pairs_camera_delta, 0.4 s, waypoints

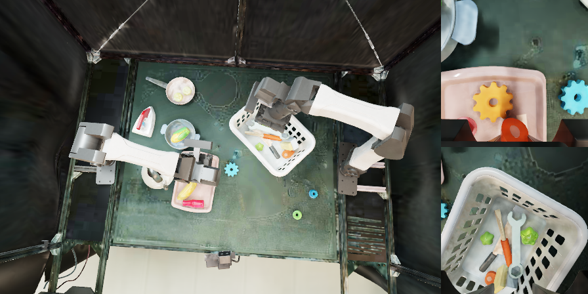R 197 -83 911, -18 13 97, 35 -92 19, 50. L -67 113 997, 20 -4 98, 97 13 -19, 31. Camera 1030, 0 -21 -98

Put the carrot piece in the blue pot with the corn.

R: position x=+0 y=+0 z=+0 grip=+1 | L: position x=-2 y=-4 z=+3 rotation rx=+0.6 ry=-0.8 rz=+0.6 grip=-17
